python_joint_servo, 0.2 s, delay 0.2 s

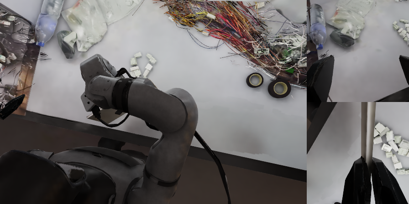R joints -119 -33 86 -11 39 46 78, 201 -1 157, -19 -9 -98, 74 64 -20, 6. L joints 39 64 106 -37 -61 86 -57, 161 286 246, 77 -27 -58, -33 -94 0, 80. Camera 188 -175 713, 2 16 -99, 18 -97 -16
right.servo_j([-2.080, -0.567, 1.503, -0.195, 0.673, 0.804, 1.364])
right.gripper.move(0.006)
left.servo_j([0.681, 1.121, 1.845, -0.648, -1.069, 1.496, -1.002])
left.gripper.move(0.080)

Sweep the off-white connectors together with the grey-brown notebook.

right.servo_j([-2.078, -0.571, 1.505, -0.181, 0.668, 0.801, 1.362])
right.gripper.move(0.000)
